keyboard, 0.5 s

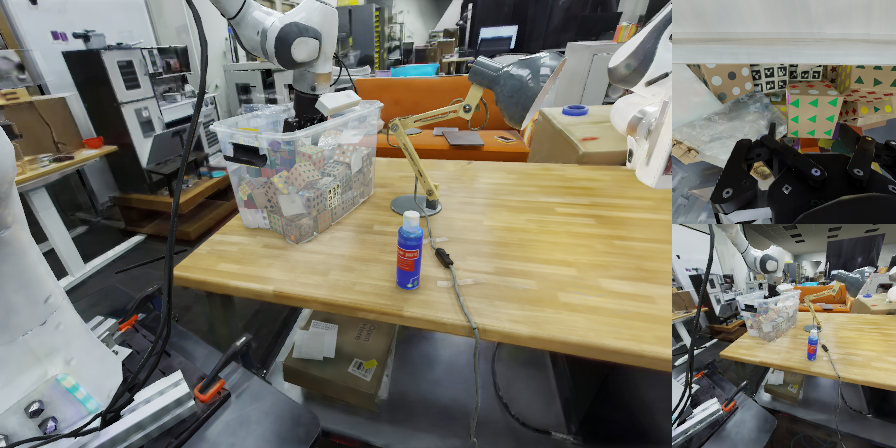R -104 263 877, -22 96 16, -59 0 -81, 87. Camera 457, -3 49 87, 100 6 0

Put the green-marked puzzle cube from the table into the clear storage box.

> r3
